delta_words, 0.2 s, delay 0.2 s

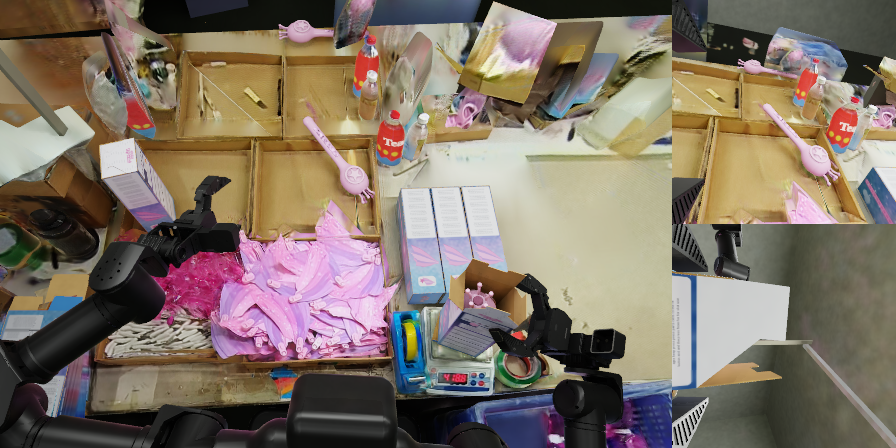R 312 883 261, -85 -42 32, 36 -2 93, 107. L -226 939 510, 32 53 79, 11 80 -59, 108. Camera 1282, 0 90 43, 100 -1 0

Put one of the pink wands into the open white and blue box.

R right 3 near 1 open 1 L right 0 close 1
